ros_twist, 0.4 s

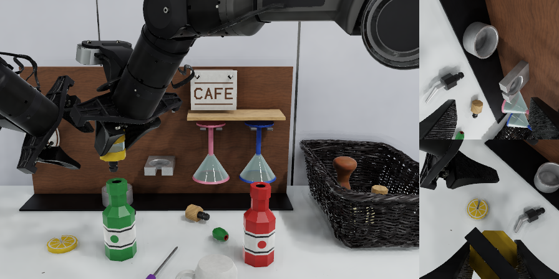R 399 155 181, 39 45 -80, 72 -69 -4, 34. L 492 232 150, 57 -44 -69, 68 -22 70, 61. Camera -185 29 355, 96 -2 -28, -2 -100 0

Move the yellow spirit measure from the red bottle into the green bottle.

right_twist: {linear: {x: 0.000, y: 0.000, z: -0.001}, angular: {x: 0.00, y: 0.00, z: 0.00}}
right_gripper: {position: 0.022}
left_twist: {linear: {x: 0.001, y: 0.001, z: 0.000}, angular: {x: 0.02, y: 0.01, z: 0.01}}
left_gripper: {position: 0.062}
